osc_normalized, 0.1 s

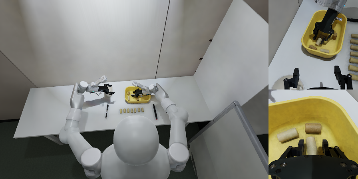R 632 -22 29, 28 69 -67, 93 -36 3, 34. L 593 169 187, 27 -77 -58, -95 -33 0, 71. Camera -112 7 1248, 55 -3 -84, -6 -100 -1

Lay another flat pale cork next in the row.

[0.001, -0.003, -0.011, 0.000, 0.000, 0.000, 0.06, 0.000, 0.000, 0.000, 0.000, 0.000, 0.000, -1.00]
